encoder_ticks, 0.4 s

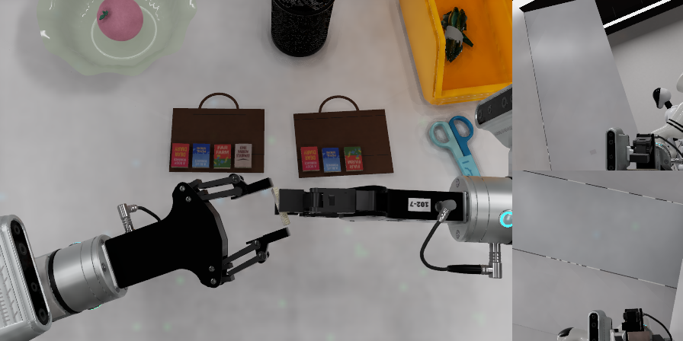R joints 22 97 -125 -44 -23 -87 126, 278 -36 261, 4 100 6, 26 5 -97, 33. L joints -26 -102 -15 -46 156 82 -4, 271 -14 262, 23 -94 26, -92 -30 -26, 31. Camera 99 0 785, 37 -1 -93, -3 -100 0
2304,3151,622,1553,1781,1059,3483,33,1749,892,1873,1524,3821,2979,1998,31

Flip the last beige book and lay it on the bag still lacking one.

2303,3153,622,1553,1779,1061,3482,15,1749,892,1873,1522,3822,2978,1998,24
